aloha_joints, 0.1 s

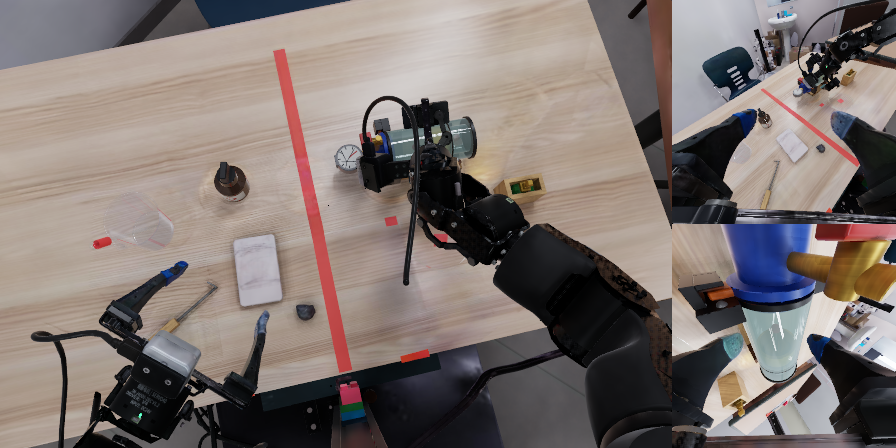R joints 34 22 -55 55 -21 26 -42, 389 -180 53, 53 -23 -82, 84 -2 55, 80. L joints 47 -38 -9 121 -14 -24 -11, 215 119 236, 74 -63 -25, -67 -72 -16, 93. Camera 148 15 779, 21 -5 -98, -21 -98 1
[0.820, -0.670, -0.160, 2.110, -0.245, -0.424, -0.187, 1.00, 0.600, 0.383, -0.964, 0.955, -0.369, 0.457, -0.740, 0.86]

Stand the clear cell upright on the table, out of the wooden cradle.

[0.820, -0.670, -0.160, 2.110, -0.245, -0.424, -0.187, 1.00, 0.599, 0.377, -0.970, 0.953, -0.377, 0.450, -0.739, 0.43]
